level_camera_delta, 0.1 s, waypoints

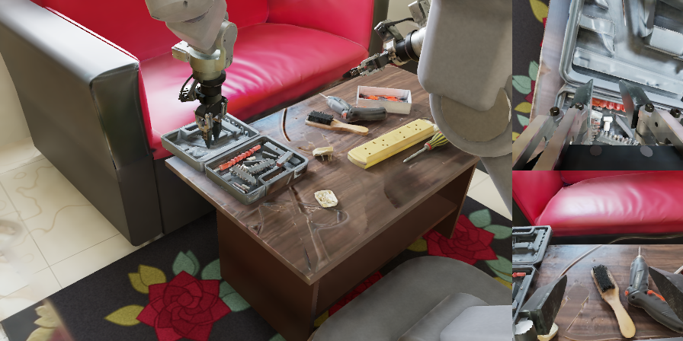R 250 515 1124, -60 58 55, 67 -1 74, 88. L -108 644 991, -4 100 8, 53 -5 85, 30. Camera 705, 0 59 80, 100 0 0

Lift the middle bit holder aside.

L530501473497508499501
